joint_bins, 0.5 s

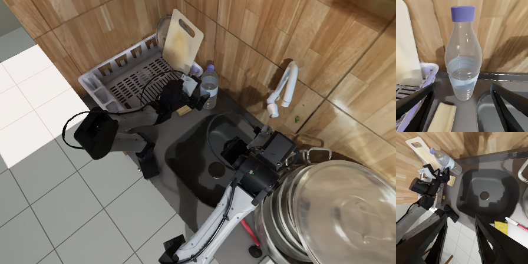R joints 26 95 116 -84 -34 6, 272 7 496, 9 67 -74, 50 -68 -54, 50. L joints 24 60 21 19 0 1, 315 371 321, 86 39 -33, 41 -91 -1, 98. Camera 76 -189 1110, 18 42 -89, 92 -39 0

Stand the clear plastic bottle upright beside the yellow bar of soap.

128 128 128 128 128 128 131 128 125 129 122 128 128 254
